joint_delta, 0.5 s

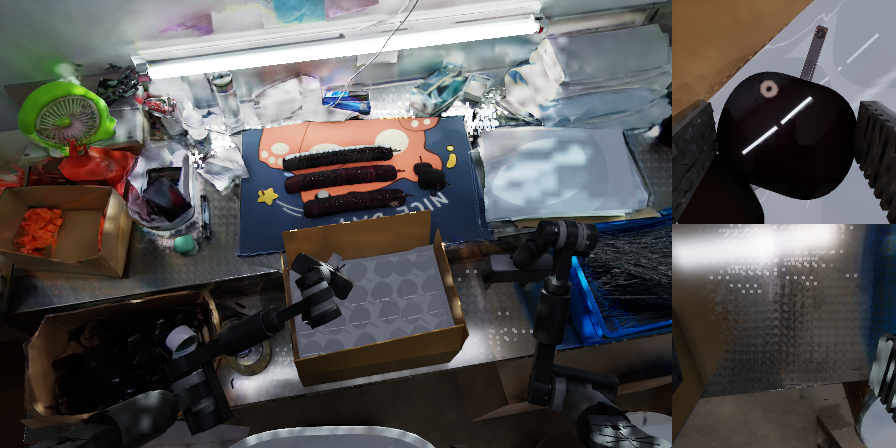R joints -70 75 101 -108 13 130 -7, 476 -436 173, 0 0 -100, -1 -100 0, 80. L joints -114 -106 156 -91 3 99 -33, 513 1 179, 40 -14 -91, -53 -84 -11, 58. Camera 53 -19 1314, 47 0 -88, -2 -100 -2

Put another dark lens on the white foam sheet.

L525491497499530508487492
